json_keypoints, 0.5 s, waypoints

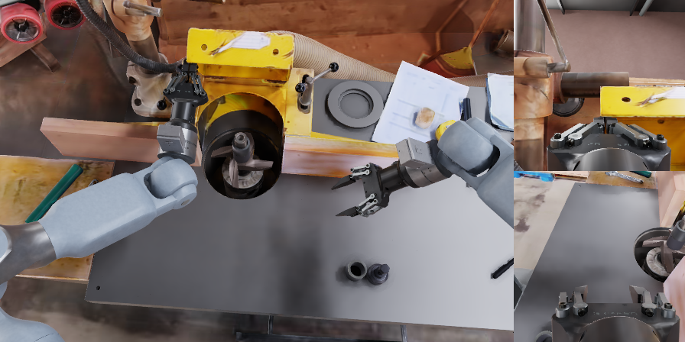R 471 -108 182, -10 64 -77, 99 16 0, 60. L 743 226 315, 99 -2 12, -2 -100 0, 4. Camera 133 45 1064, 41 3 -91, 7 -100 0
{"right": {"points": [483.4, -184.4, 274.0, 432.1, -114.3, 182.2, 510.6, -101.9, 182.2]}, "left": {"points": [623.5, 228.9, 300.7, 742.4, 214.3, 314.5, 742.9, 238.5, 314.6]}}

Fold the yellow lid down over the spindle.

{"right": {"points": [483.2, -183.7, 274.6, 432.0, -114.3, 182.1, 510.8, -101.7, 182.3]}, "left": {"points": [569.1, 230.7, 255.1, 687.7, 217.5, 271.3, 688.2, 239.3, 271.3]}}
